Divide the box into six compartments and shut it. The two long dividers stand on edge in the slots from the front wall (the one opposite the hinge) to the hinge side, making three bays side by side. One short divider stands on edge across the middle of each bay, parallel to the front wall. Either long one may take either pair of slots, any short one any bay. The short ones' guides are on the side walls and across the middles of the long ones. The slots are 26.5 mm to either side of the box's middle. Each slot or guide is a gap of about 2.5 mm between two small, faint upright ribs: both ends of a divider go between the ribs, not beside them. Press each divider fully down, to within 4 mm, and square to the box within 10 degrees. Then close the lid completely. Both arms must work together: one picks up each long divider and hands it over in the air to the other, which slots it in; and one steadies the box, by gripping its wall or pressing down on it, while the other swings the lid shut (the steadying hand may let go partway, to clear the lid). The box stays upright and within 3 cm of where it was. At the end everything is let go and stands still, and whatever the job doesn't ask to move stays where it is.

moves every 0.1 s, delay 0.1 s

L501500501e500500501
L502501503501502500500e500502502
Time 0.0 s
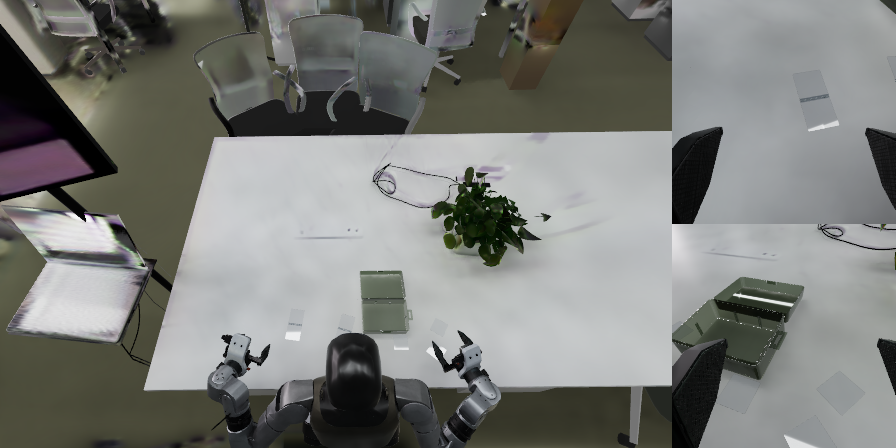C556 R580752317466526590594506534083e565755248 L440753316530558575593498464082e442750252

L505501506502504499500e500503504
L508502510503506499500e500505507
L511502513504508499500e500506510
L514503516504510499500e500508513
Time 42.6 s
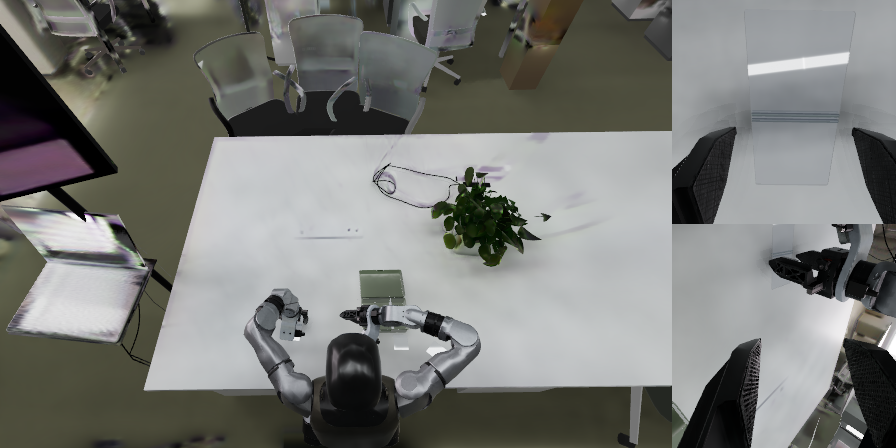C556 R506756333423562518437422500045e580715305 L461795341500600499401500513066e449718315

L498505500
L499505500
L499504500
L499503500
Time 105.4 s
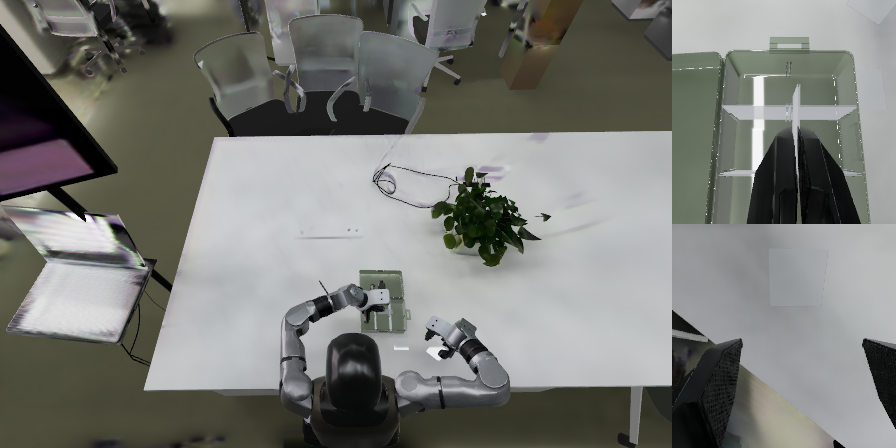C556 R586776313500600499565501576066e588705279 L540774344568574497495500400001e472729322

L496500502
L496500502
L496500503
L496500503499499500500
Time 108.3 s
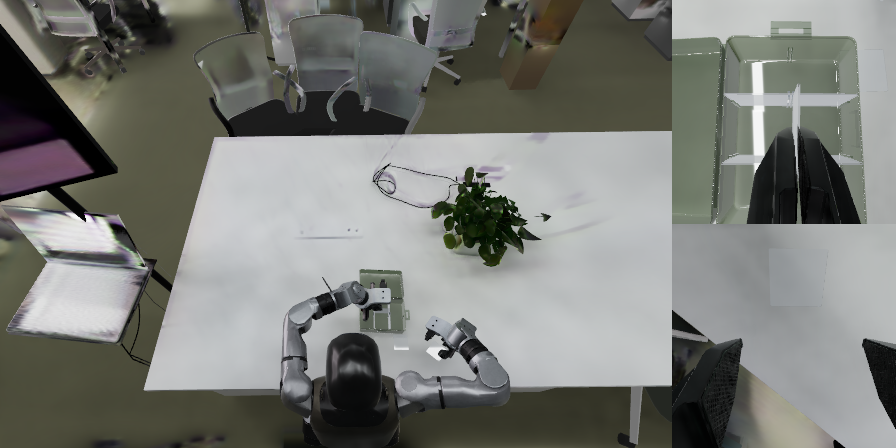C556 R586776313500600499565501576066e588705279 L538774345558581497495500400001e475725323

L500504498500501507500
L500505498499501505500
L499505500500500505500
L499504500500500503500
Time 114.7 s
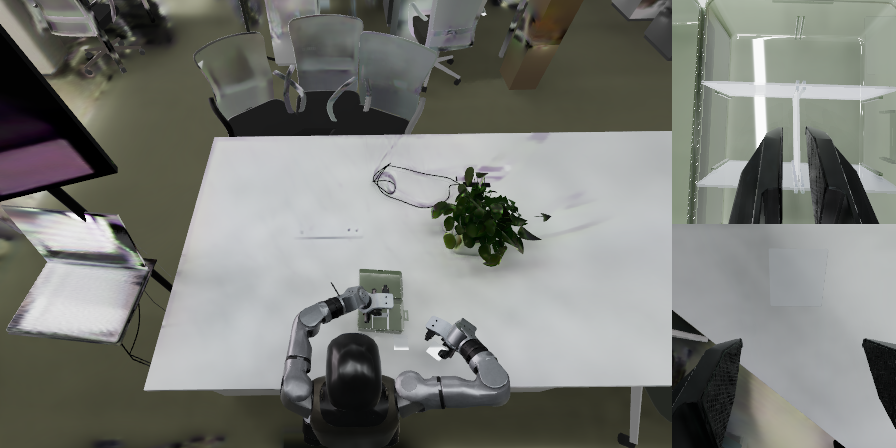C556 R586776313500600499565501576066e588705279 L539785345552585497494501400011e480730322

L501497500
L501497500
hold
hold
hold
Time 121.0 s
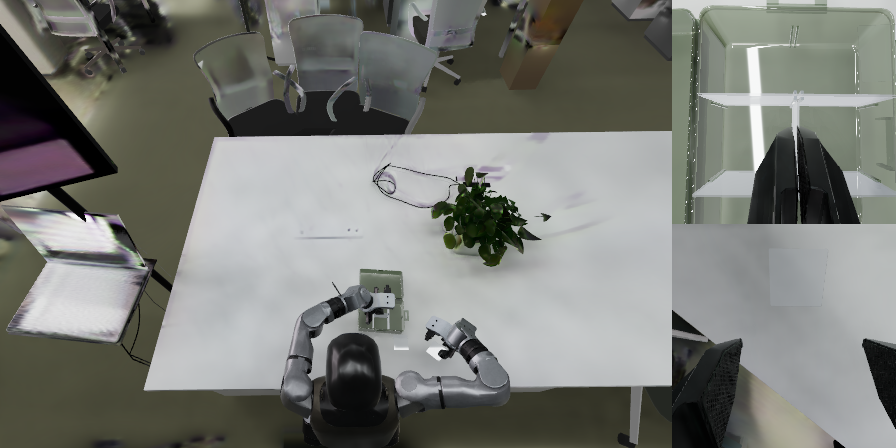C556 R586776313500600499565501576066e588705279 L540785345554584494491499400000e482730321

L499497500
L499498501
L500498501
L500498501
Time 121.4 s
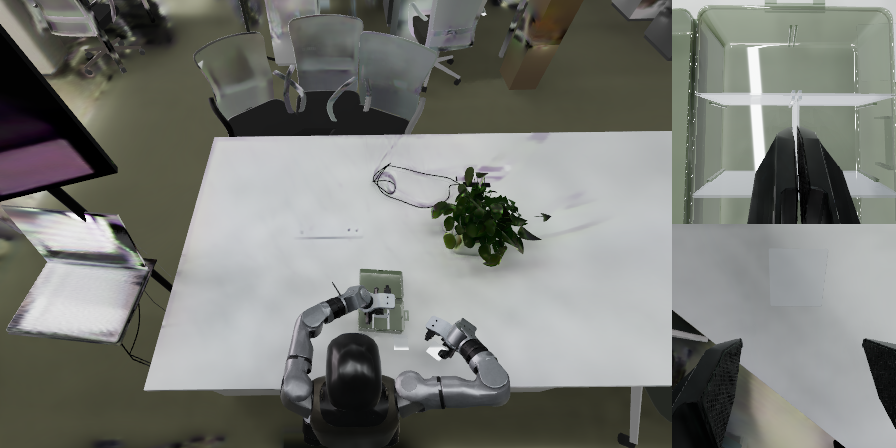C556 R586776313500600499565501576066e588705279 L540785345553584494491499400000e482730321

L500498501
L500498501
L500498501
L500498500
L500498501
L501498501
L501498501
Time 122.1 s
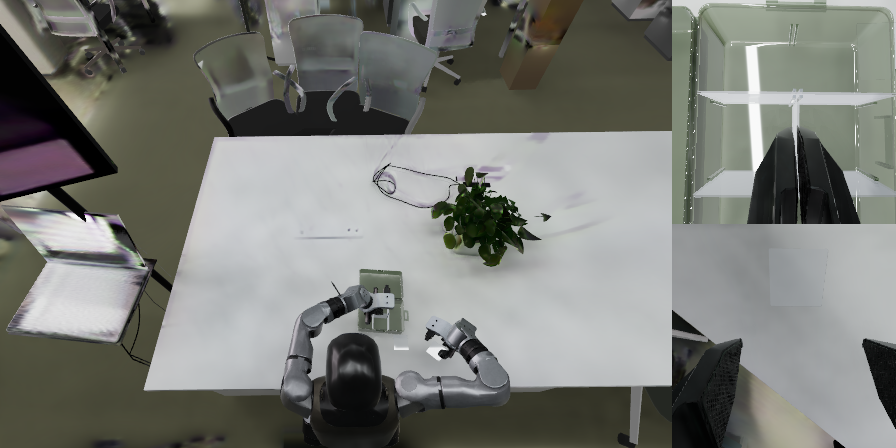C556 R586776313500600499565501576066e588705279 L540785345553584494491498400001e482730321

L501498501
L501498501
L501499501
L501500500
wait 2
L501501499
L501502499
L501502499
L501503499
L501503499
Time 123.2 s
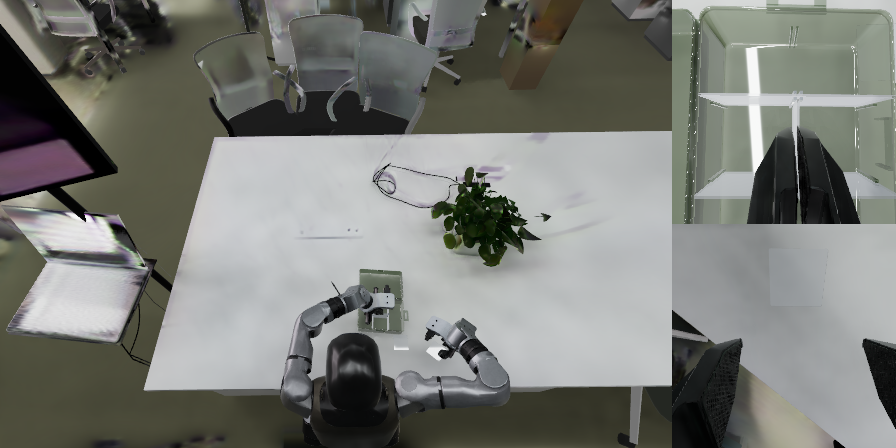C556 R586776313500600499565501576066e588705279 L540785345554584494491498400001e482730321

L501503499
L500502499
L500502498
L500502499
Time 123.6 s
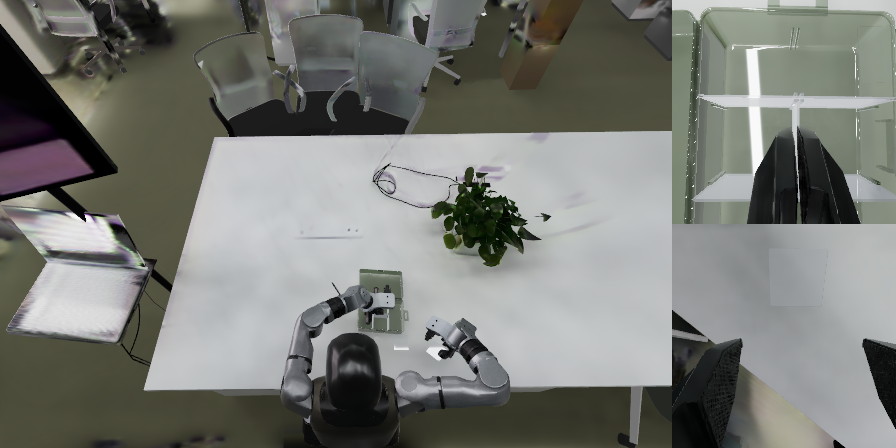C556 R586776313500600499565501576066e588705279 L540785345554584494491498400001e482731321

L499502499
L499502499
L499502499
L499502499
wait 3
L499501500500500501514
L499501500500500501512
L500500500500500500507
L502497502
L502496502
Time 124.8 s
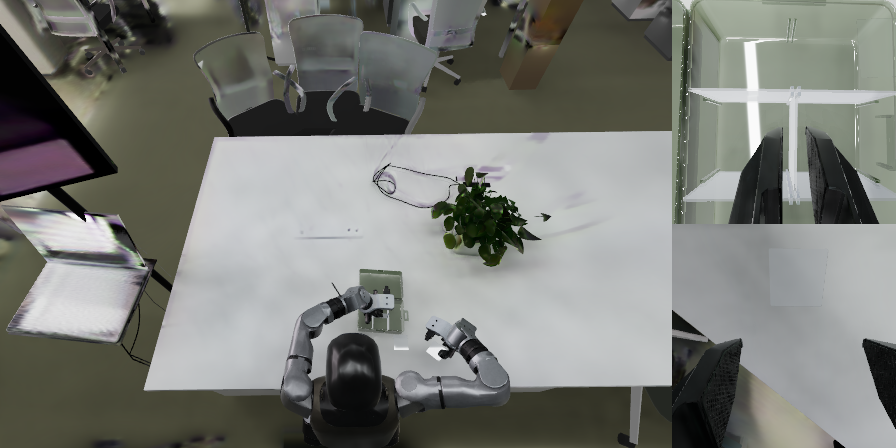C556 R586776313500600499565501576066e588705279 L540786344553585493491498400011e482731321

L502497502
L502493501
L502488502
L501491501
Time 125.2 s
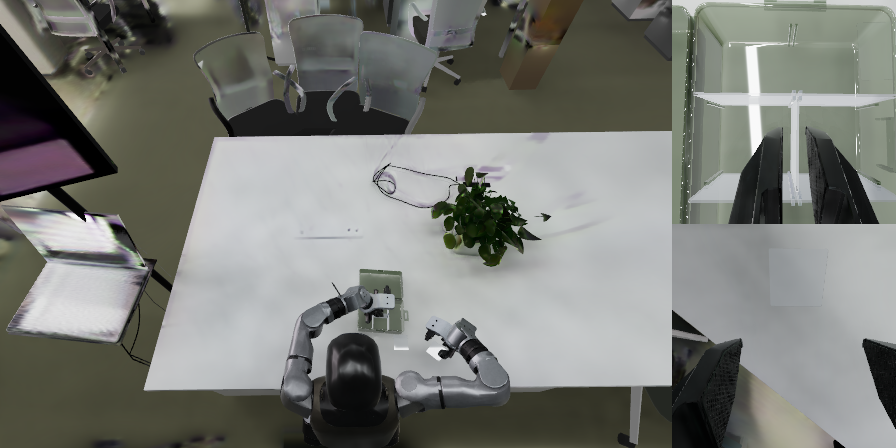C556 R586776313500600499565501576066e588705279 L540785345553584494490499400011e482730321

L499496500
L499498499
hold
hold
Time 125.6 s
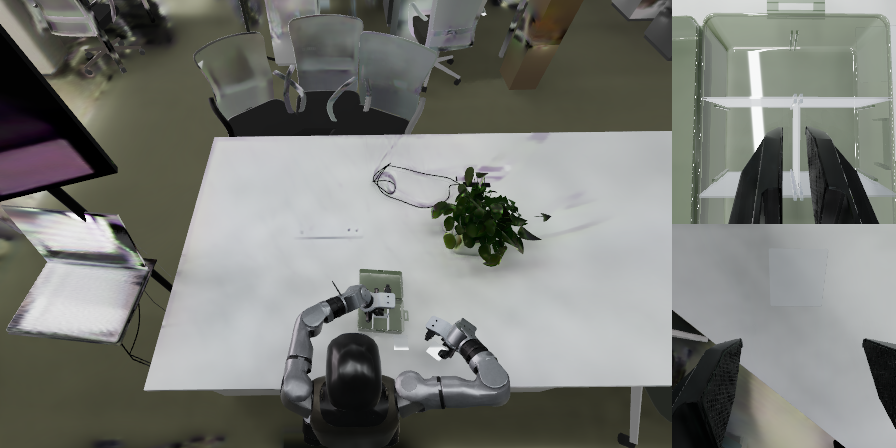C556 R586776313500600499565501576066e588705279 L540784345553584494490499400011e482729321

hold
hold
hold
hold
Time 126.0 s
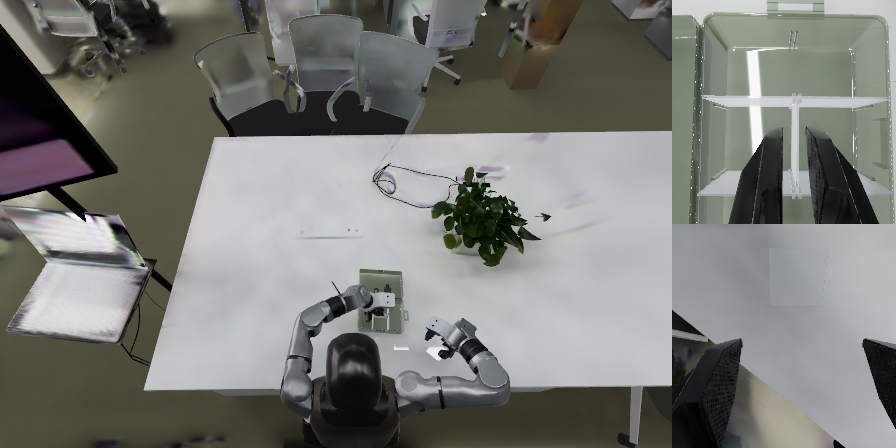C556 R586776313500600499565501576066e588705279 L540784345554584494491499400011e481729322

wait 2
L500494500500500500506
L500488500501501500506
L500485499
L501489498
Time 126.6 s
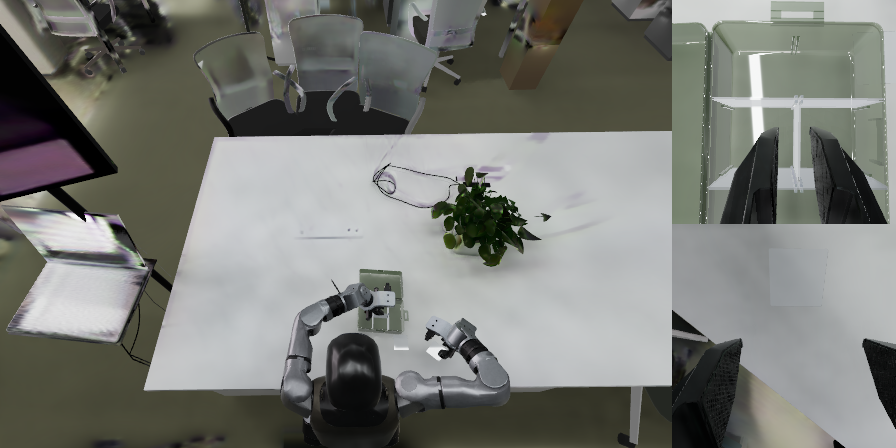C556 R586776313500600499565501576066e588705279 L540780345554584495490500400017e481727322

L501489498499500500528
L500486499499500500528
L500488499500500500516
L500494499
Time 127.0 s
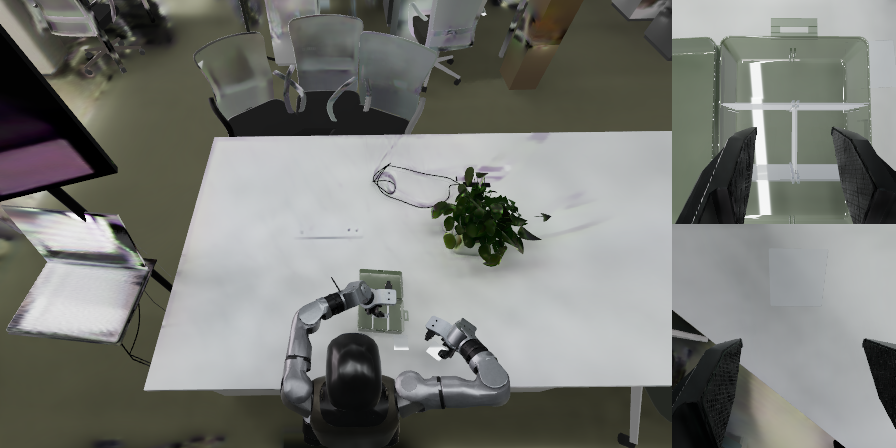C556 R586776313500600499565501576066e588705279 L540775345553584495490500400044e480725322

hold
hold
hold
L500499502502501501500e501498500
L499497506508504502500e500495500
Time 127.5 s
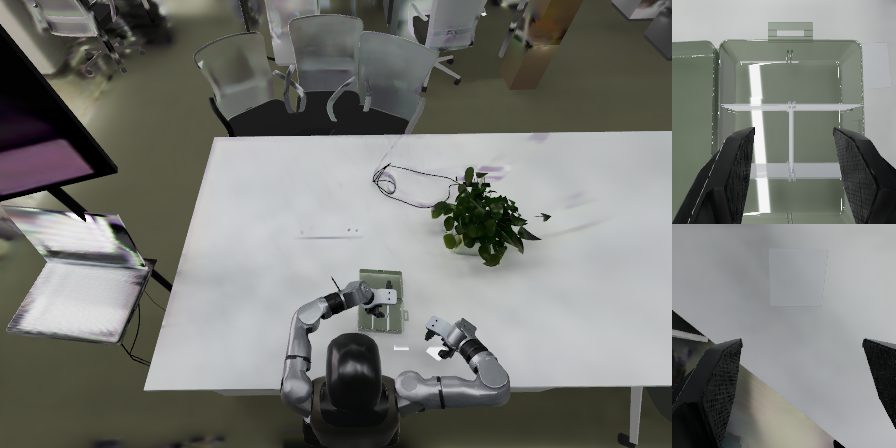C556 R586776313500600499565501576066e588705279 L540775345553584494490500401044e480723323

L497494511517508504500e498490501
L495492515527513506500e496485501
L495487518534517508500e494480501
L496483515538521508500e493477499
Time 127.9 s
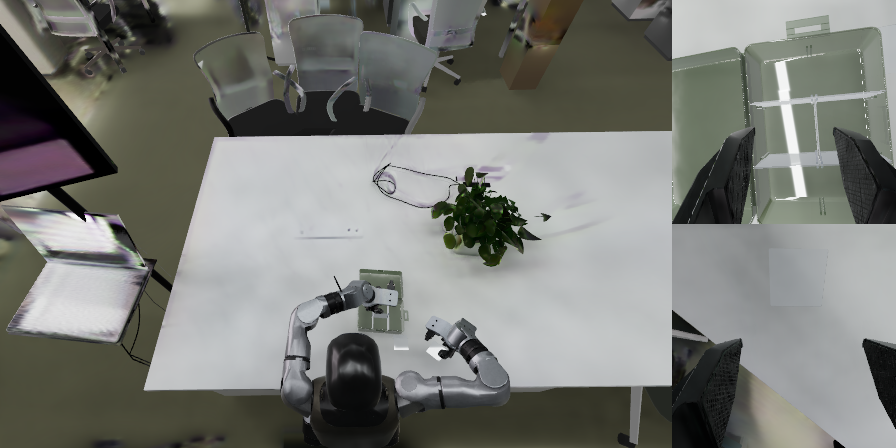C556 R586776313500600499565501576066e588705279 L539771349549587511477525406044e479718323

L498480511540524507500e492474498
L499479504540527506500e491473496
L500480496537529506500e491473495
L500482487533530505500e490474493
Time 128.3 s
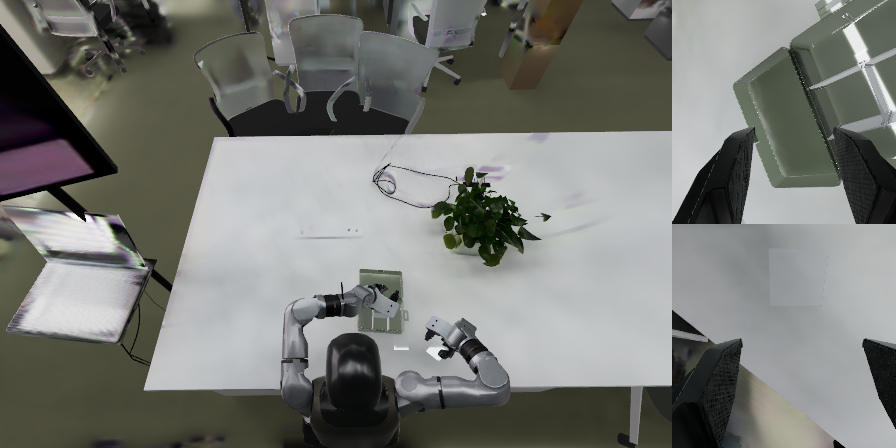C556 R586776313500600499565501576066e588705279 L539761352550579537449561439044e476708321

L499485479528530504500e490475492
L498489474523529503500e490478491
L497494470517526502500e491481491
L496498471512522501500e492485492
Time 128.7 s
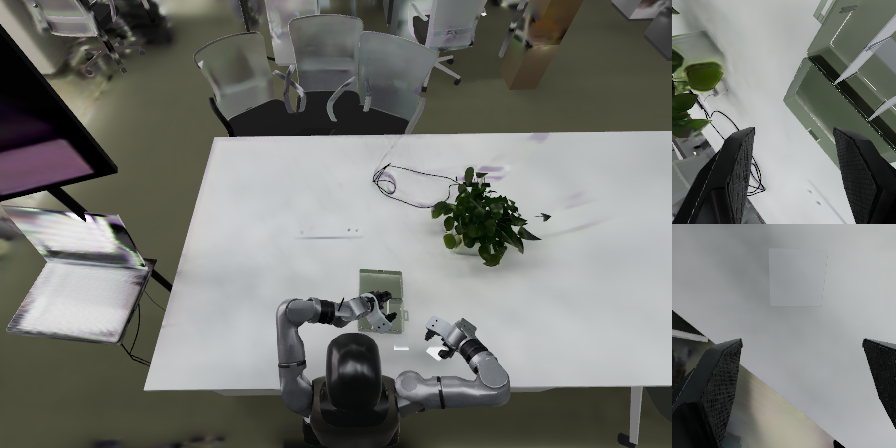C556 R586776313500600499565501576066e588705279 L539755344561568540433571481044e473699318

L495500476508517501500e494489494
L495502485505511501500e496494496
L497503493502505501500e498498499
L498503499
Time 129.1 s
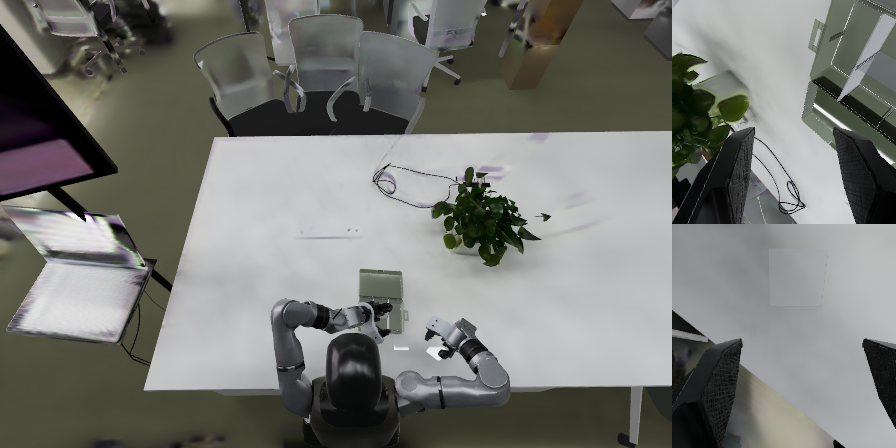C556 R586776313500600499565501576066e588705279 L538754337566566535430572497044e471695316

L499502502
L499501502
L499501502
L499502502
L499502502
L499501502
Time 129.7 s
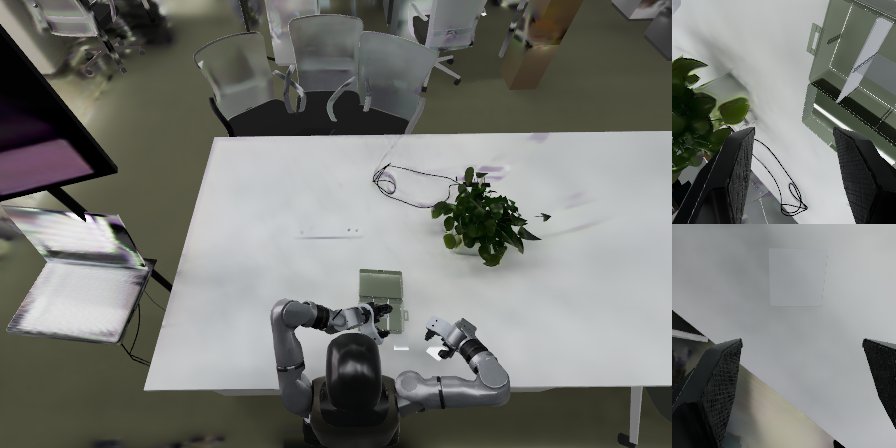C556 R586776313500600499565501576066e588705279 L538755337566566535430572497044e471695316

hold
hold
hold
R500510501500501500500
R500520501500502499500
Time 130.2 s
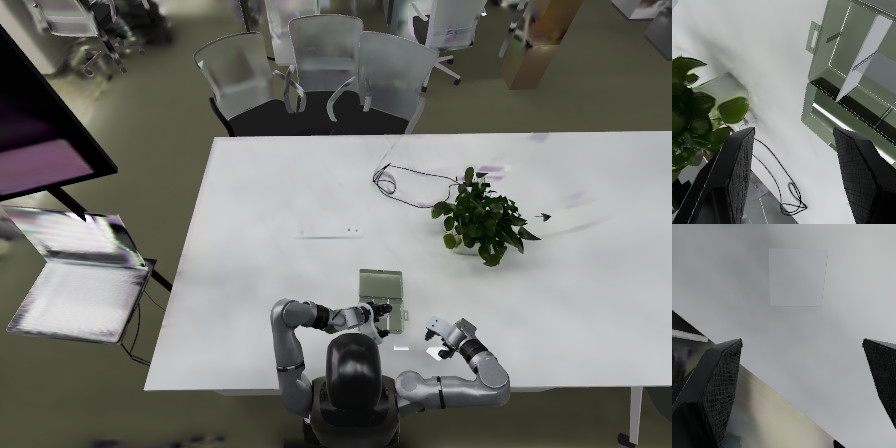C556 R586777314500600499565501576066e588706280 L538755337566566535430572497044e471696316

R500529500
R500530500
R500528500
R500523500
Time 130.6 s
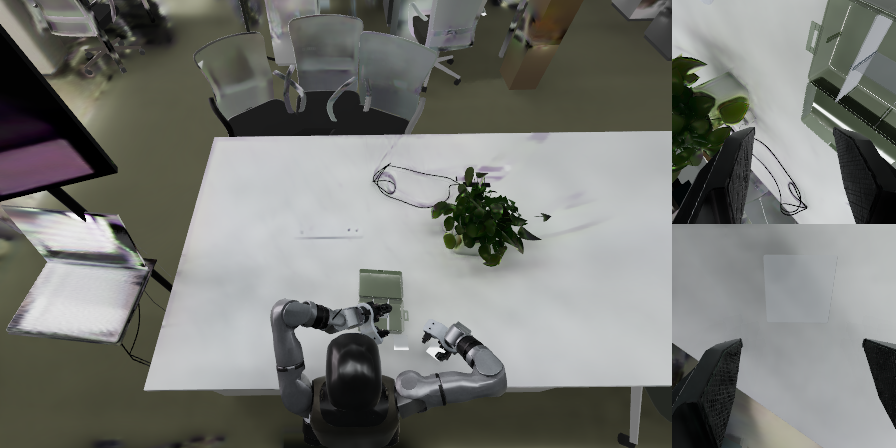C556 R586787314501600498566501575066e588709285 L538755337566566535430572497044e471696316

R501518500
R501511500
R501510500
R500509499
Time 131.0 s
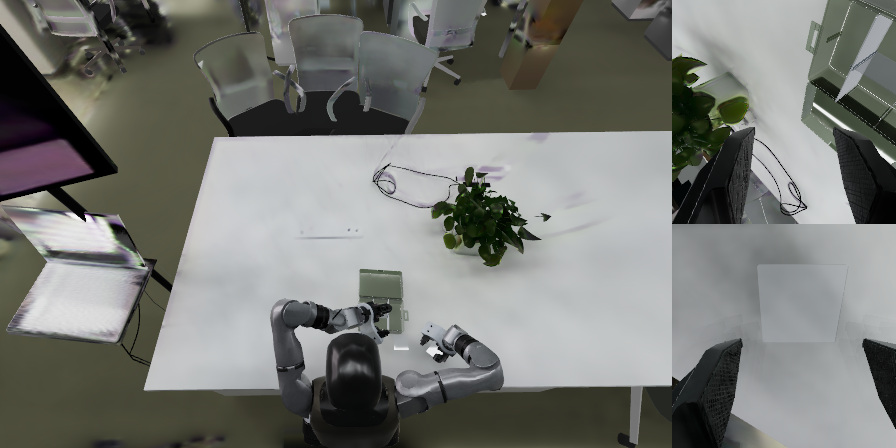C556 R586792314501600499566500575066e588711288 L538755337566566535430572497044e471696316

R500509499
R500508499
R500507499
R501507499
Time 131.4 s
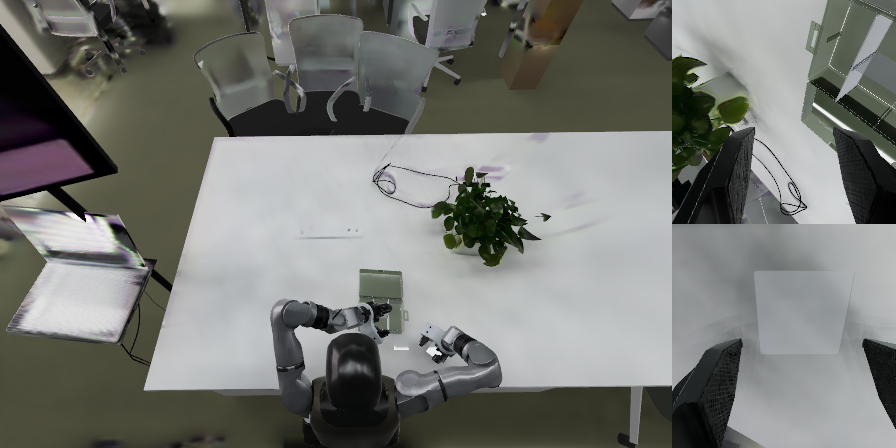C556 R586795314501600499566500575066e588712289 L538755337566566535430572497044e471696316

R501507499
R501506499
R500504498
R500503497
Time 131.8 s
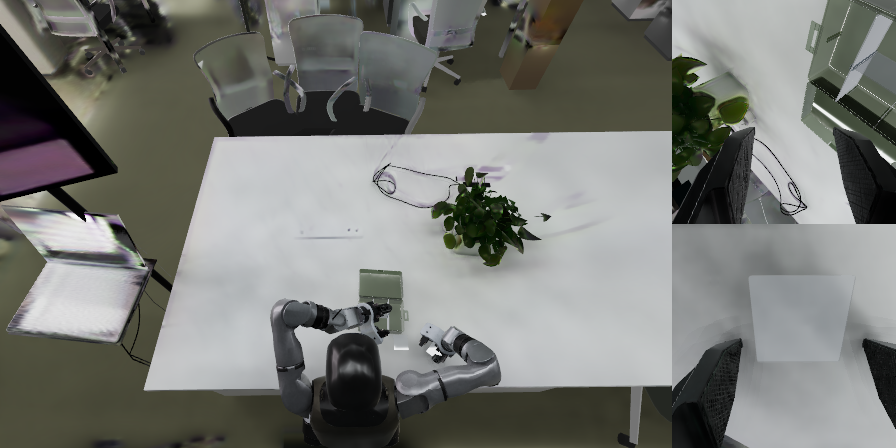C556 R586796314501600499567500575066e588713290 L538755337566566535430572497044e471696316

R500503497
R500503497
R500503497
R500503497
R500503497
R500503497
R500503497
R500503497
R500503497
R500503497
R500503497
R500504497
R500505497
R500505497499500500495
R500505496499500500495
R499505496499500500495
R498503496499500500495
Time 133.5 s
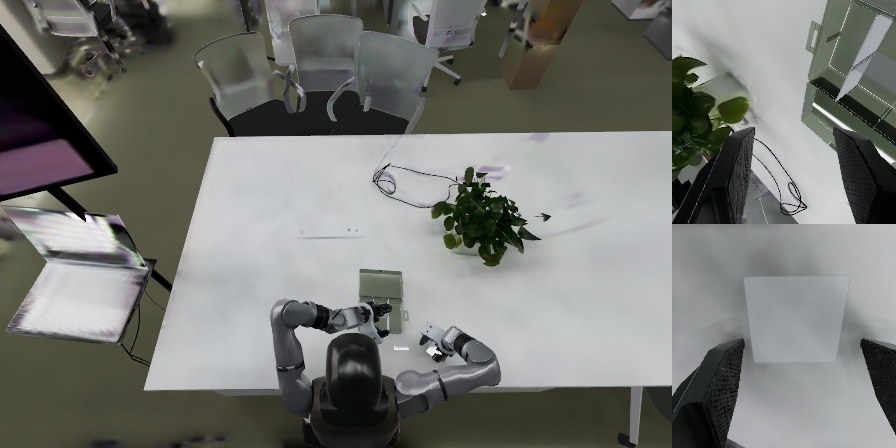C556 R586796315500600500567500574063e588713290 L538755337566566535430572497044e471696316

R499503496499500500495
R499500495499500500495
R500500496499500500495
R500500496499500500495
